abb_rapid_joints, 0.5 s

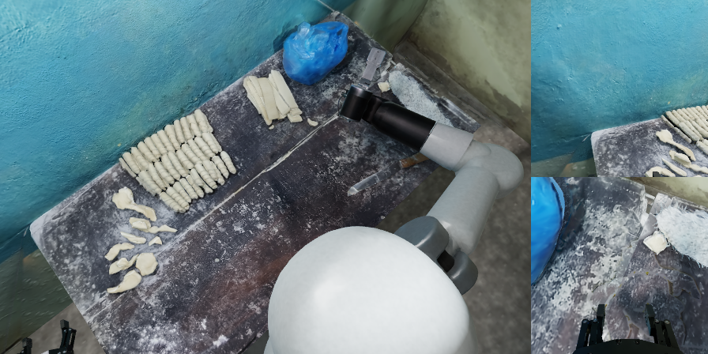R joints 20 75 -28 -94 121 4 -79, 416 -599 87, 26 -62 -74, -92 -39 1, 49. L joints 14 25 -53 -121 -17 47 -57, 395 432 249, 93 -25 -28, -26 -97 0, 69. Camera 133 59 1021, 27 -24 -93, -66 -75 0
T_ROB_R: MoveAbsJ [19.9,74.7,-27.8,-94.4,121.4,3.6,-79.0], vmax, fine, tool0;
T_ROB_R: g_MoveTo 49.3;
T_ROB_L: MoveAbsJ [13.8,25.2,-52.8,-120.6,-17.3,47.0,-57.3], vmax, fine, tool0;
T_ROB_L: g_MoveTo 69.4;

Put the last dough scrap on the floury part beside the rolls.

T_ROB_R: MoveAbsJ [45.7,67.3,-47.4,-62.3,127.5,4.5,-77.3], vmax, fine, tool0;
T_ROB_R: g_MoveTo 49.9;
